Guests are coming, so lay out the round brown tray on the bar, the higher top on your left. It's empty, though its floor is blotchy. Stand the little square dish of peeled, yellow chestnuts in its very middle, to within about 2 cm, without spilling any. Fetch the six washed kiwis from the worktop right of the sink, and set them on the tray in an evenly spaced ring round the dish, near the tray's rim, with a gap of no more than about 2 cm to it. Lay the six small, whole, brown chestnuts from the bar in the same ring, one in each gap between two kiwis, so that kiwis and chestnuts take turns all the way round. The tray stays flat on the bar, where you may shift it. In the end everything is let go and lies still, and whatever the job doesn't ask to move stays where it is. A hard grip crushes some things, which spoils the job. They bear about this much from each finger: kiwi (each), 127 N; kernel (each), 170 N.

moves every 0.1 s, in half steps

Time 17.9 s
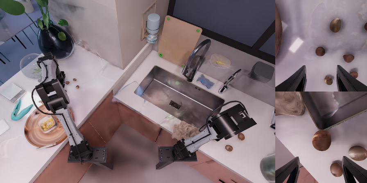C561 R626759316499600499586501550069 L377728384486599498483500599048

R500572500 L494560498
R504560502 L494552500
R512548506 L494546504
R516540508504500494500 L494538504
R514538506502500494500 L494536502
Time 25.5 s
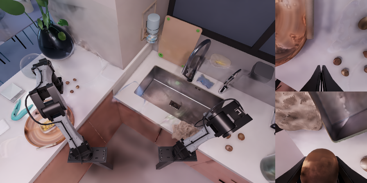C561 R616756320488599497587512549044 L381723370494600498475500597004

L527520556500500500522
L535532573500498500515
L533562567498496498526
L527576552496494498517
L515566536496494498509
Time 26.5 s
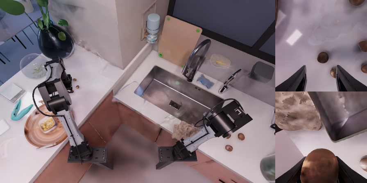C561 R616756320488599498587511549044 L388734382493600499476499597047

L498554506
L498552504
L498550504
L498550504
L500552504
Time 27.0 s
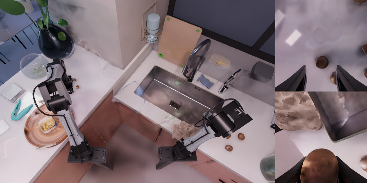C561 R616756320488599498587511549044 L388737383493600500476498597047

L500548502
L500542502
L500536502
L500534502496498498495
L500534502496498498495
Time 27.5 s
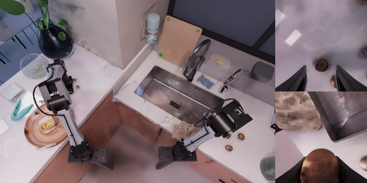C561 R616756320488599498587511549044 L388739383493600500476498597044

L500534500496498498492
L500528500498498498492
L500514500500498500492
L500504502500498500492
L502500502500498500492
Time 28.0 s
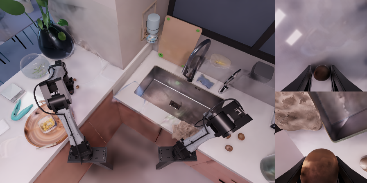C561 R616756320488599498587511549044 L388743383494600499475500597032

L500500500500498500492
L500500500500500500492
L500500500500500500492
L500500500500500500492
L500500500500500500492
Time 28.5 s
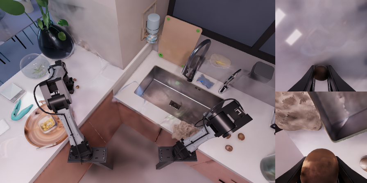C561 R616756320488599498587511549044 L388743383493600499474500597022

L500500500500500500495
L500500500500500500495
L500500500500500500506
hold
hold
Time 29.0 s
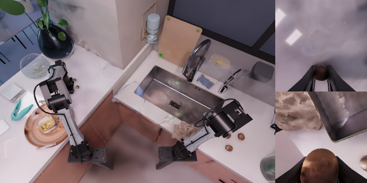C561 R616756320488599498587511549044 L388743383493600499474500597022

hold
R492496508 L502486500
R484492514 L502474500
R474488524 L504450500
R465482533 L504428502
R455476537 L504410492502498498500
R449468541500504502500 L508398480504496496500
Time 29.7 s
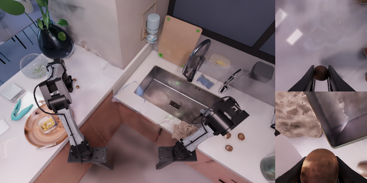C561 R612754327490599497586511550044 L388737383494600497474502597022

R441464541500508508500 L509398456504494494500
R437466539500510514500 L511392444508492492500
R437464541500514518500 L509408428510488492500
R441462545502514518500 L508430414508486488500
R439460547502514520500 L510452410506486488500
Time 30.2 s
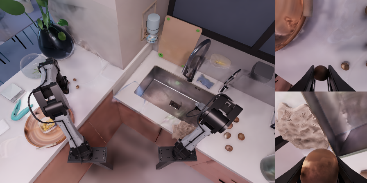C561 R602750335483599497586516548044 L389724371498600498468501595022

R435460545502514522500 L510464416508488488500
R433462545500516524500 L508470418510488488500
R433462543500516526500 L507474424514490490500
R431464543498516526500 L505478426516490490500
R431468541499516528500 L505484428516492492500
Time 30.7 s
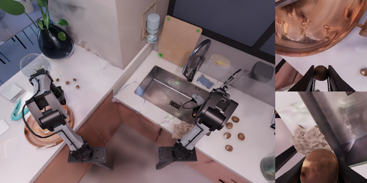C561 R593744346474597500587523543044 L389723351506600498457504590022

R429470541497516530500 L507494432516494492500
R429472539497516532500 L507504434516496494500
R429470539497516532500 L509522448514498496500
R427470539497516534500 L509536460514500496500
R425468539497516534500 L508550486514504500500
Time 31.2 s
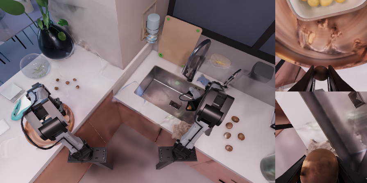C561 R583740355461592503586536537044 L391730336512599499452506587022

R425468539497516534500 L504556504516504502500
R423468535497518534500 L500548518516506504500
R421466535497518536500 L496542524514504504500
R421468533497518536500 L498534522512504504500
R419468533497518536500 L500530516510504502500
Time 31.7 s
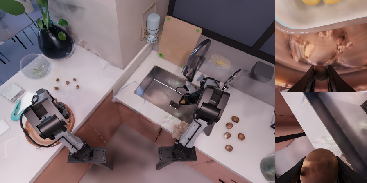C561 R571736363447585506582549530044 L392740336510599503452503588022

R419468531499518536500 L502516512508504502500
R419466529499516536500 L502506512508504500500
R419468529501518536500 L504500510506504500500
R419468529501518536500 L506498508506504498500
R416470526501518536500 L508498506504504498500
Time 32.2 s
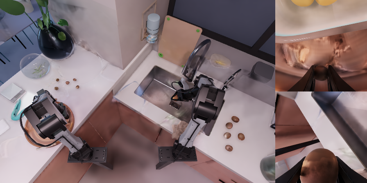C561 R558732368434575509575563522044 L391741337509599505452500588022

R414470522503518536500 L508498506504504498500
R414468520503518536500 L508498504504504498514
R416462520507518536500 L506498502502504498512
R418454522511518536500 L502486502502502500508
R418454522511518534500 L498474502
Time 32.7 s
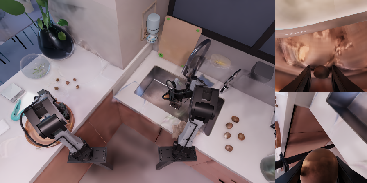C561 R543731369423563514564575513044 L392742338511599505453500588033

R418454520511516534500 L496458500
R418456520511516534500 L492440500
R420456519513516536500 L492416504504506500500
R422454519513516536500 L496402506504510498500
R422452521515516536500 L520404510502516496505
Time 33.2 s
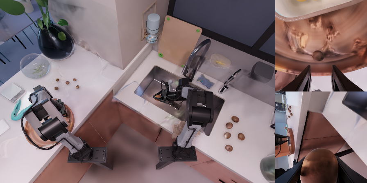C561 R530730368417552520554584506044 L391733339511599506455499589033

R422448523515516536500 L542412513500520492505
R422444525517514534500 L564426519498524490509
R425440529519514534500 L574436525500526488506
R425438529521514534500 L579448529500526488508
R424436527521514534500 L577454531502526488506
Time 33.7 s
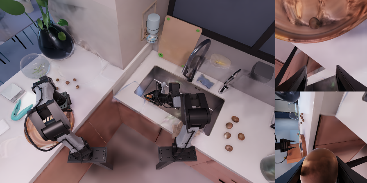C561 R513728368411537528538592500044 L403721345518598504473501596047

R426438527521514532500 L577458537504528490509
R428444527521514530500 L577464539504528488506
R430450525519516528500 L577472539502528488509
R430448523519518528500 L577478539500528486506
R432446521519518528500 L577482541500530486508
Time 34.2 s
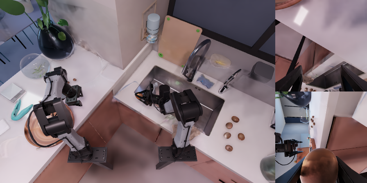C561 R498725369409524534525597498044 L419717354525597502494499600060

R434444521519518528500 L577482541500530486506
R434444521518518526500 L577480541502530486509
R434444523518518526500 L577480541502530486506
R434442527520518526500 L577480541500530486508
R435440531521518528500 L577480541500530486506
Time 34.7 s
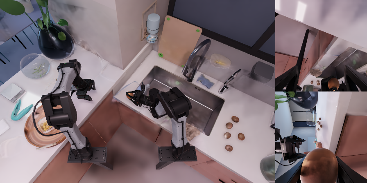C561 R484724370409515539516599497044 L435714364532595498516497599073

R437442535520516526500 L577480539500530486509
R437444537518516526500 L579480537500528488506
R441446539518514522500 L579480537500526488500
R449452537516512518500 L575482535498524488500
R467456529516508514500 L550486521496516490500
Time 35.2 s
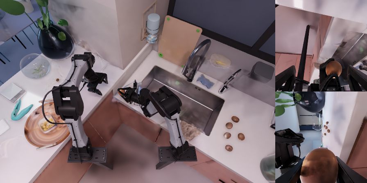C561 R471721376410507544508600500044 L451712373537593493535493594080

R476462522514506510500 L542488517496512492500
R482468516512506508500 L536488511496510494500
R480474512510504508500 L536488515498510494500
R482476510510504506500 L536490513498510494500
R488478508508502506500 L522492508496506496500
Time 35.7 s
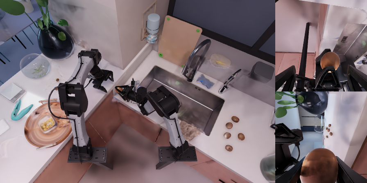C561 R468720379411506545507600501044 L458711376539591490541492591080

R490476506510502506500 L518492506496504498500
R490474506510502506500 L516492506
R488474506510502508500 L518494506496504498500
R488474504510502508500 L518494508
R488474504510502508500 L516496508496502496500
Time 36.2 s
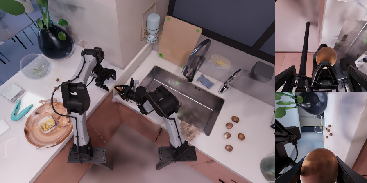C561 R467720379411506545507600500044 L462710378539591489544492589080

R488474504510502506500 L516494506
R490472504512502508500 L512494504
R492472504512502508500 L508494502
R494474502512502508500 L504496500
R496470502512502508500
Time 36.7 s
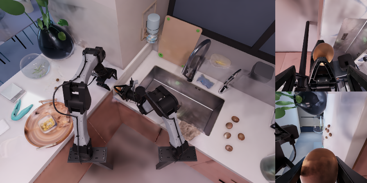C561 R466721380411507546507600500044 L463710379540591488545492589080

R496468502512502508500
R496468502512502508500
R496468502512502508500
R496470502512500508500
R498476502508500506500
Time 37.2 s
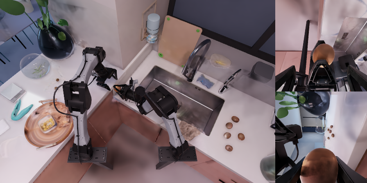C561 R465718380411503546505600503044 L463710379541590487545492589080

R500484502506500504500
R500494500
hold
hold
hold
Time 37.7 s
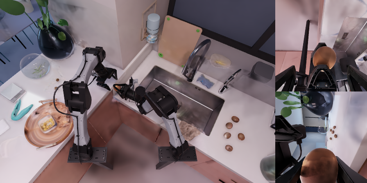C561 R465717380411500546503600505044 L463710379541590487545493589080

hold
R500502500500500498490 L510514504
L522528506
L530542503
L532554497
L526554496
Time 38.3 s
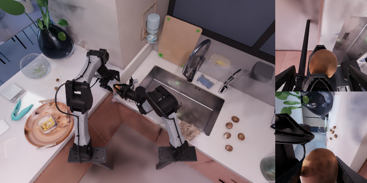C561 R465717380411500546503600506043 L467715378540590486545494589080

L518544502
L512526506506500500493
L506512508506500500493
L504506504504502500486
L502504500502502500486
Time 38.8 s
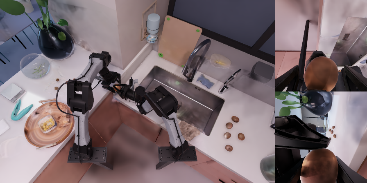C561 R465717380411501546504600505043 L469719378540590487544493589066

L502504498502502500486
L502504500502502500486
L502504498502502500486
L502502498502502500486
L500502498502500500486
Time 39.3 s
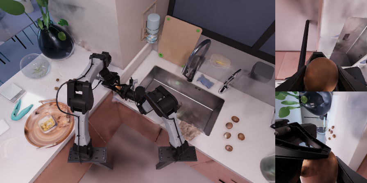C561 R465718380411502546505600505043 L469720378541590487544493589045

R500494498 L500498498502500500486
R500492498 L500496498502500500486
R500490500 L500494498502500500493
R500490500 L500494498502500500493
R500490498500500504519 L500494498500500500493
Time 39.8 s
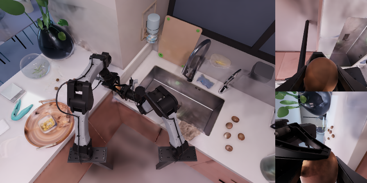C561 R465718380411503546506600505045 L469720378541590487544493589044

R502490498500500504519 L500494498
R512492494500500502514 L486492502
R522500488 L470492507
R540506479 L448490511
R550506475 L428488519
